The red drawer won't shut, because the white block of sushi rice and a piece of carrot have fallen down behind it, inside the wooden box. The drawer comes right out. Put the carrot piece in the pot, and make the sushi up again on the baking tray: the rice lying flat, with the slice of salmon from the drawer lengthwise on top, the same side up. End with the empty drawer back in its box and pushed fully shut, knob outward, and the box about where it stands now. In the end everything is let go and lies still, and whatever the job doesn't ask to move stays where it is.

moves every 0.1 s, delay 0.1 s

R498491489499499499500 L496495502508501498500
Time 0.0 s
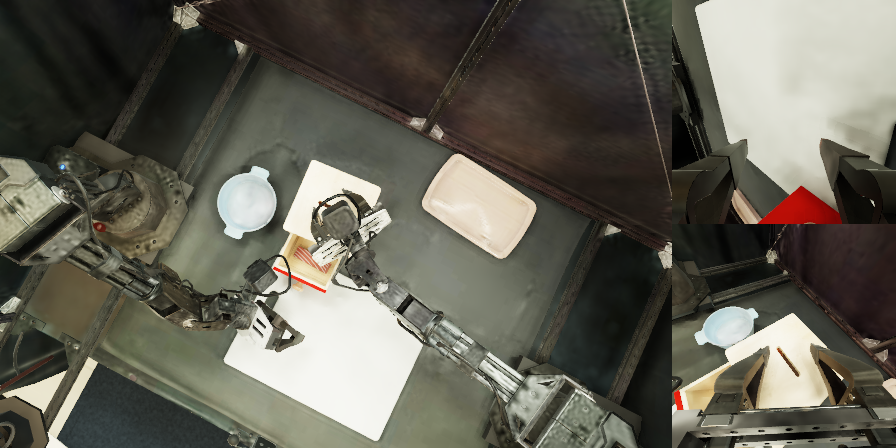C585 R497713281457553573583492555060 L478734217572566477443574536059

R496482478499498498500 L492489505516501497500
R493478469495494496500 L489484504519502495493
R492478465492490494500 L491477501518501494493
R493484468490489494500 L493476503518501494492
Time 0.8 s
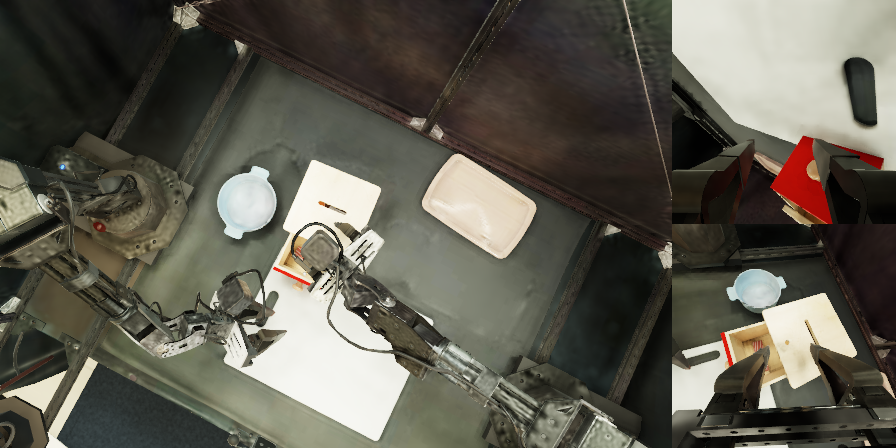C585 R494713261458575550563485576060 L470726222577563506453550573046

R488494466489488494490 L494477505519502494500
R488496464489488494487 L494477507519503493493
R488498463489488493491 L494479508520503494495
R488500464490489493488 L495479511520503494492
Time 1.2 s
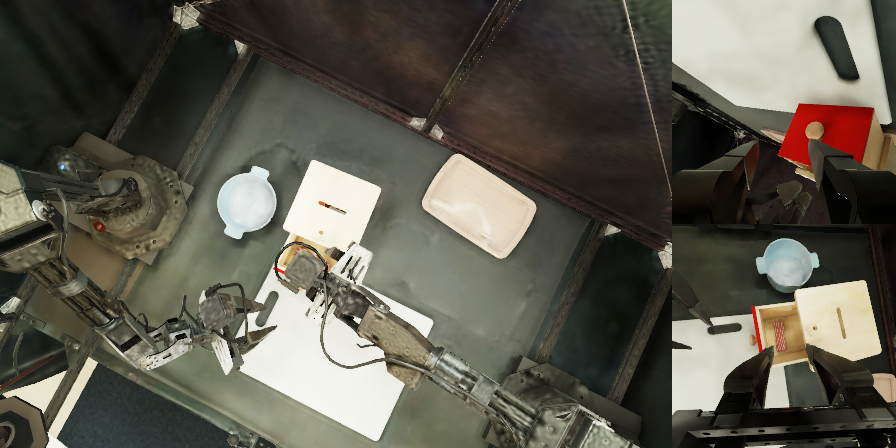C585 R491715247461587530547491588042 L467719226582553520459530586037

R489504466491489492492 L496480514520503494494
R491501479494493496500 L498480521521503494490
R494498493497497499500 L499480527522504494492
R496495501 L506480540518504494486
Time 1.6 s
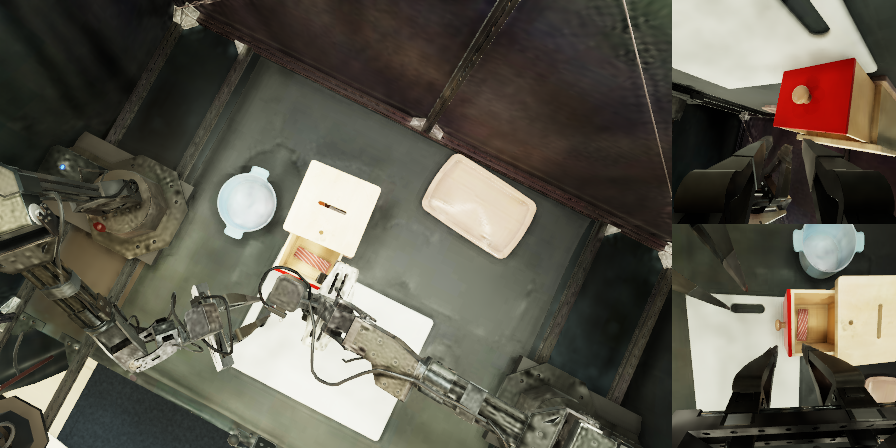C585 R489717239465592520539494592036 L466713233586542528465509593024

R497494503 L512482550515505495490
R496493504 L520487559509504497488
R496493504 L525492562504503498492
R498496504 L528497561501505500493
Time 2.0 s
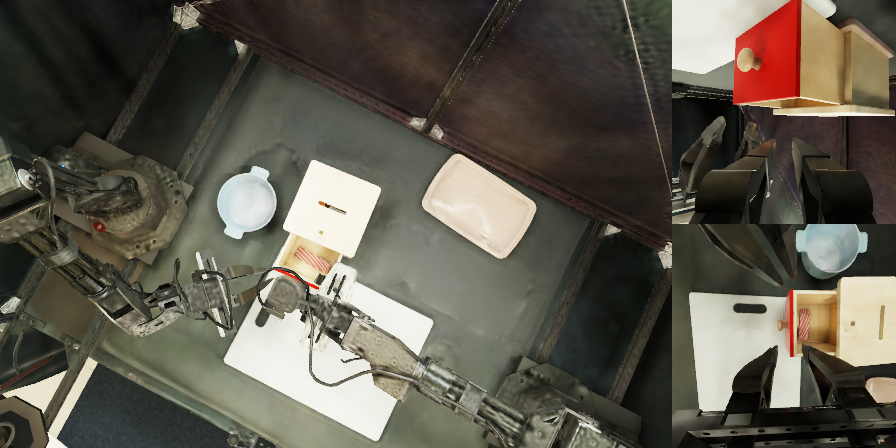C585 R489716239465591521539494592036 L471710250589536528469501595009

R499498503 L530500560500507501500
R500499502 L533503557499509503500
R500499502 L535505555499511504500
L532508547500512505496
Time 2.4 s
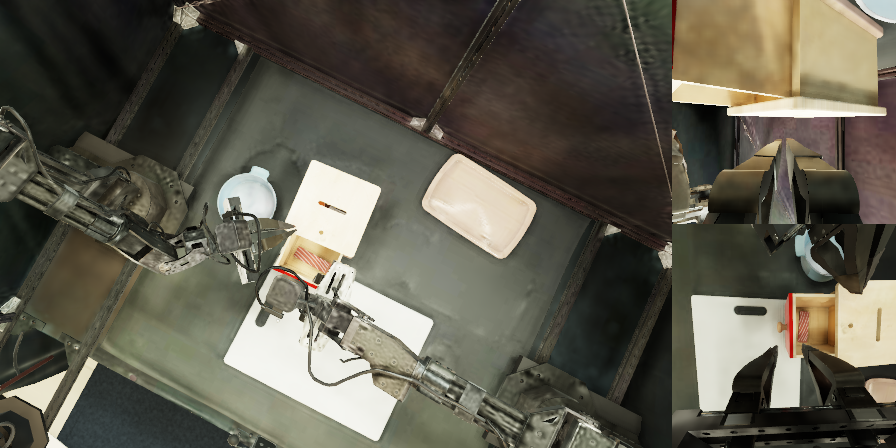C585 R488716240464591521539494592036 L483711271590539519479502598003

L528509540500512506500
L517507522502509504500
L510502508503506502500
L507496498502504500500
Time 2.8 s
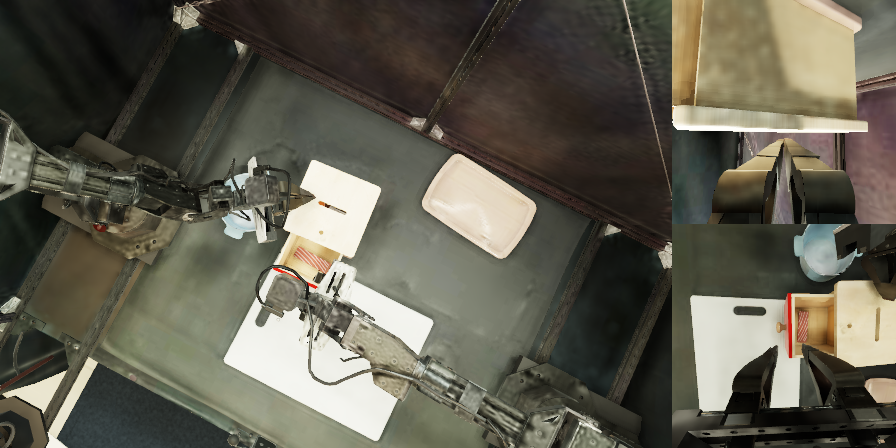C585 R488716240464591521539494592036 L489715281589545509490500599000

L507495498
L506494501
L506494502
L505495503
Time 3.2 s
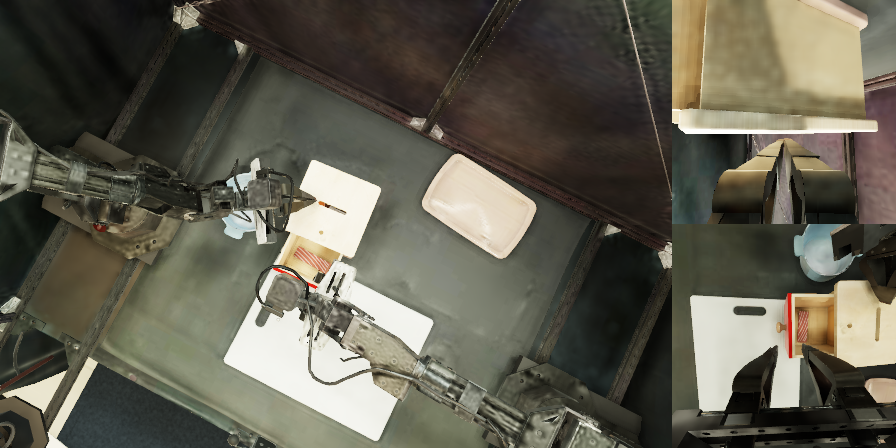C585 R488716240464591521539494592036 L490714280589545508491500600000

L503497502
hold
hold
hold
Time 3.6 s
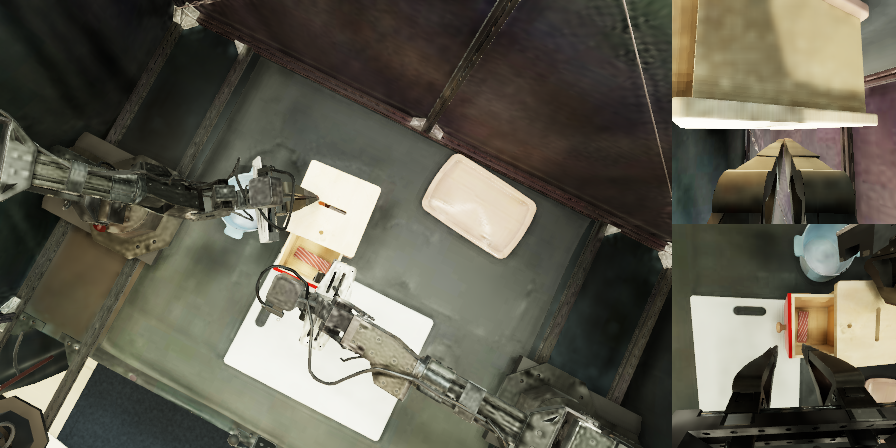C585 R488716240464591521539494592036 L490714281589544509490500600000

hold
R496510503 L500507500
R493522508500501501500 L500514500
R490529510 L499514500
R490529510 L497513500
R491524509 L496512500
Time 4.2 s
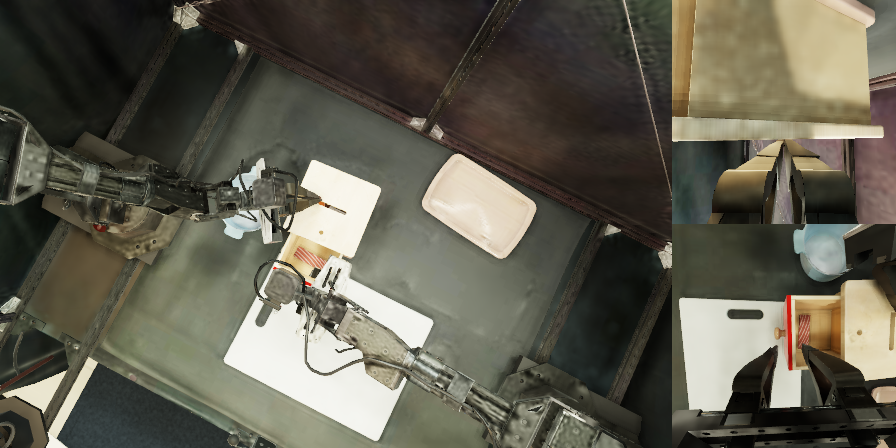C585 R486724243464591521540495592036 L492716281590543509490501599000

R492519506 L494514500
R496512503 L493513500
R497505501 L492513500500500503500
R498501500501500500464 L491513500500500504500
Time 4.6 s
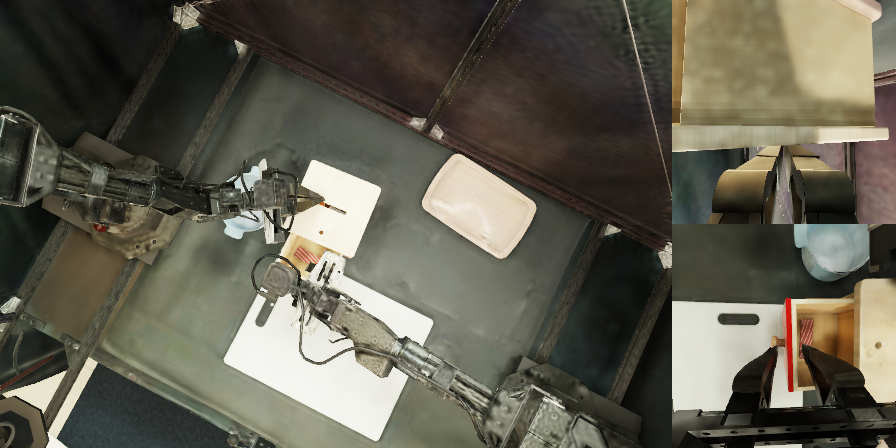C585 R484729244464591521540495592036 L493716281591540509490501599000

R499500499501500499464 L490513500500500504500
R500500499500500500478 L491513500500500504500
R500500499500500500488 L491512500500500504500
R499500499500500500488 L491511499500500504500
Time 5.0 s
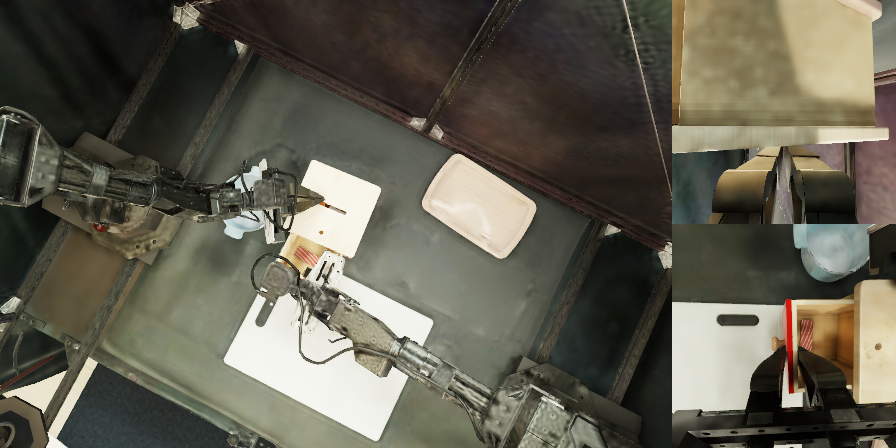C585 R484729245464591522540494591012 L493716281591540509490501599000

R499500499500500500488 L491511500500500504500
L491511500500500504500
L492511499500500504500
L492512499500501504500
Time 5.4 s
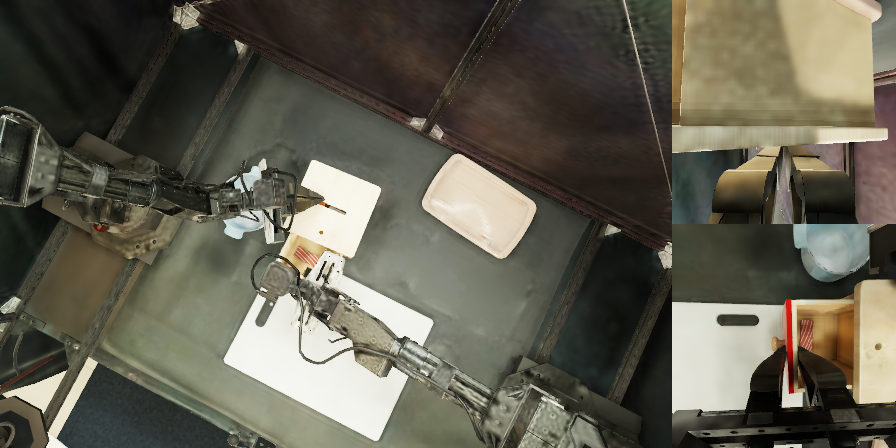C585 R484729245464591522540494591012 L493716281591540509489501599000

L492511500500501504500
L492512499500501504500
L492511500500500504500
L492511499500500504500
